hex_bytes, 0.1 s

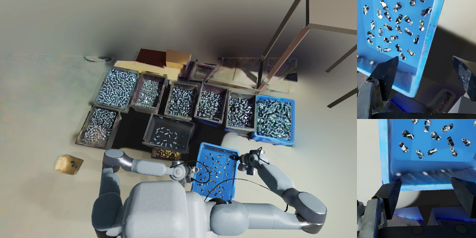R 417 1316 274, -17 95 27, -98 -20 9, 64. L 122 1314 191, 40 90 18, -92 40 5, 66. Camera 1516, 1 92 40, 100 -1 0

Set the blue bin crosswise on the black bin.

87478B8188447DF83C5A081E8138417F67F8861583
